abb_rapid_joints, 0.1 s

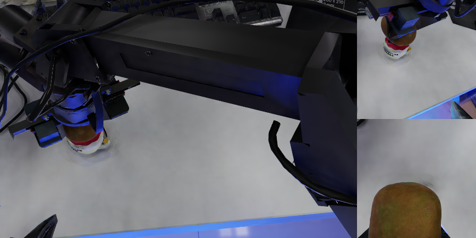R joints 55 131 114 -56 11 30, 336 87 79, 31 10 -94, 35 -94 1, 45. L joints -47 17 4 -10 -14 -23, 189 151 110, 76 -52 -39, -43 -85 30, 83. Camera -36 -9 624, 55 -6 -83, -12 -99 0
T_ROB_R: MoveAbsJ [54.9,130.5,113.8,-56.2,11.4,30.2], vmax, fine, tool0;
T_ROB_R: g_MoveTo 45.0;
T_ROB_L: MoveAbsJ [-47.0,17.0,4.1,-9.7,-13.6,-22.7], vmax, fine, tool0;
T_ROB_L: g_MoveTo 83.4;

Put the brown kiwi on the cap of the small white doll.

T_ROB_R: MoveAbsJ [54.8,130.8,114.1,-56.5,11.4,30.1], vmax, fine, tool0;
T_ROB_R: g_MoveTo 42.8;
